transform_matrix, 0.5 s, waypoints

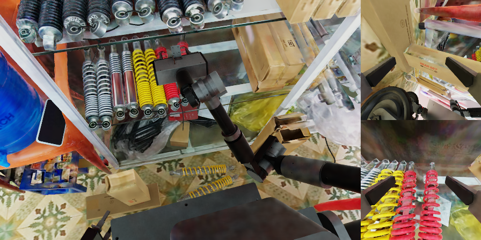R 641 -72 601, 89 -6 -45, -4 -100 4, 82. L 234 308 150, 77 -52 -38, 43 -2 90, 82. Camera 93 44 1210, 44 -11 -89, -24 -97 0
right matrix: 0.448 -0.045 0.893 0.641 0.017 -0.998 -0.059 -0.072 0.894 0.042 -0.447 0.601; gripper: 0.082
left matrix: 0.475 0.432 0.767 0.234 0.856 -0.024 -0.516 0.308 -0.204 0.902 -0.381 0.150; gripper: 0.082

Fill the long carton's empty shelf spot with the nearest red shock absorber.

right matrix: 0.595 -0.209 0.776 0.634 -0.133 -0.978 -0.161 -0.108 0.793 -0.008 -0.609 0.572
left matrix: 0.473 0.435 0.767 0.234 0.857 -0.025 -0.515 0.308 -0.205 0.900 -0.384 0.150
